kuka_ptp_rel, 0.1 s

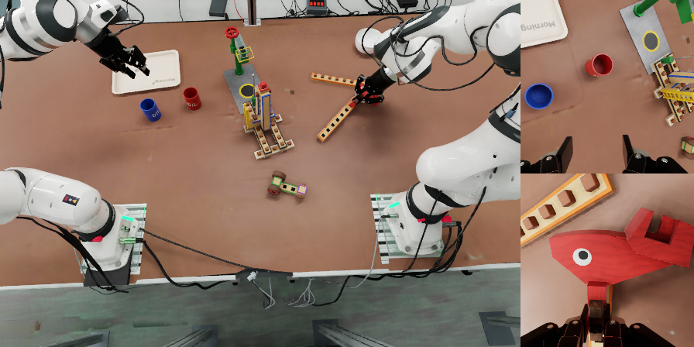R joints -15 13 21 -143 47 151 4, 458 -411 58, 2 43 -90, -65 -68 -34, 19. L joints -18 -21 8 -140 -21 121 10, 422 369 300, 1 -37 -93, -17 -92 36, 57. Camera -257 11 1030, 39 -1 -92, -5 -100 -1

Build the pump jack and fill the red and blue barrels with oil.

R: PTP_REL {A1 -0.06, A2 -0.03, A3 0.00, A4 0.09, A5 0.08, A6 -0.17, A7 -0.12}
R: GRIP(29.2)
L: GRIP(57.6)
